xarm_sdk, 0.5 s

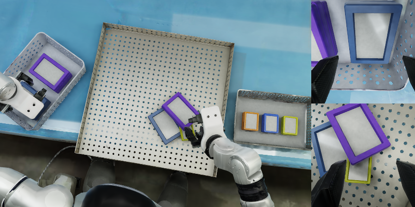R 272 -117 57, 39 40 -83, 47 -86 -19, 61. L 227 372 81, 5 13 -99, -93 38 0, 78. Camera 135 -35 966, 19 5 -98, 25 -97 0
right.set_servo_cartesian([271.7, -117.4, 57.3, -166.8, -31.9, 21.6])
right.set_gripper_position(612)
left.set_servo_cartesian([227.3, 372.3, 81.5, -179.9, 8.2, -112.2])
left.set_gripper_position(782)

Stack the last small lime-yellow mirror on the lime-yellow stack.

right.set_servo_cartesian([255.2, -109.6, 52.6, -161.4, -31.7, 14.1])
right.set_gripper_position(601)
left.set_servo_cartesian([227.2, 372.5, 81.5, -180.0, 8.2, -112.1])
